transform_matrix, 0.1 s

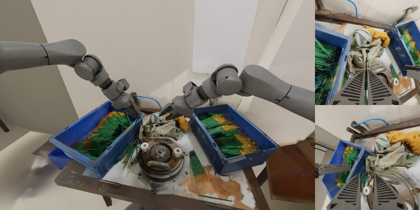R 400 -15 247, 39 54 -75, 8 -83 -56, 36. L 439 123 213, 20 -48 -85, -31 -86 41, 3. Base. Camera -117 26 636, 85 -1 -53, 0 -100 2
right matrix: 0.916 0.077 0.394 0.400 -0.162 -0.827 0.538 -0.015 0.368 -0.556 -0.745 0.247; gripper: 0.036
left matrix: 0.928 -0.314 0.201 0.439 -0.186 -0.856 -0.482 0.123 0.323 0.410 -0.853 0.213; gripper: 0.003
base: 0.000 0.000 0.000

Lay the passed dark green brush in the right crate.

right matrix: 0.916 0.076 0.394 0.400 -0.162 -0.828 0.537 -0.015 0.367 -0.555 -0.746 0.247
left matrix: 0.933 -0.281 0.226 0.444 -0.130 -0.847 -0.516 0.094 0.337 0.452 -0.826 0.215; gripper: 0.000
